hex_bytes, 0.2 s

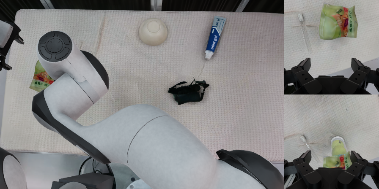R -234 862 262, -18 98 10, -48 0 -88, 85. L -409 865 337, 12 99 -5, -32 -1 -95, 85. Camera 1090, 0 97 23, 100 0 0

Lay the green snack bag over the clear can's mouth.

8067FE7FD80080080000580480380180080080000E
